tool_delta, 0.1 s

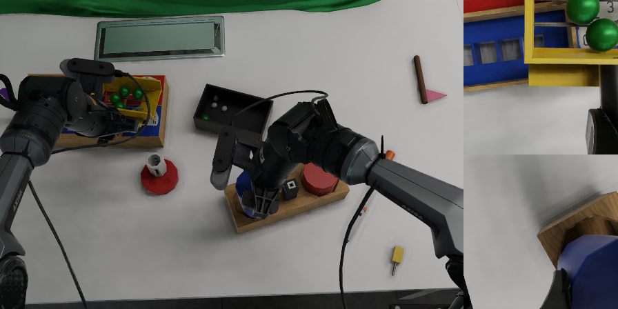R 14 729 250, -24 97 -1, 19 6 98, 64. L -245 716 362, 3 96 28, 99 2 -17, 17. Camera 858, -3 92 39, 100 4 0

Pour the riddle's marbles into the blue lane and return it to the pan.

R501501504500500500488 L490439481501503492485
